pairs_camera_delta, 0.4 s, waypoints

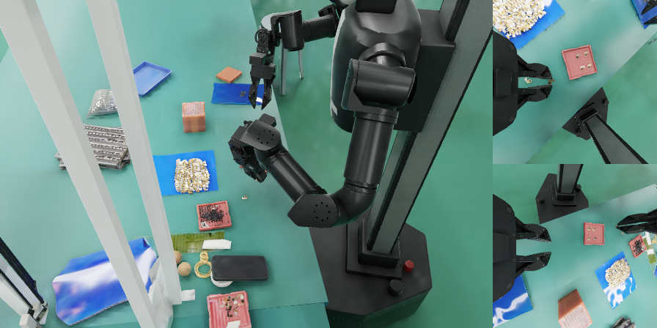R 46 -217 1573, -11 89 43, -95 -23 22, 24. L 37 48 1390, 19 48 86, 81 42 -42, 13. Camera 1083, 0 -69 -73

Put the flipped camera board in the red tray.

R: position x=+0 y=+0 z=+0 rotation rx=+0.0 ry=-0.1 rz=+0.1 grip=+1 | L: position x=+9 y=-46 z=+59 rotation rx=+2.3 ry=-10.3 rz=-11.6 grip=-13
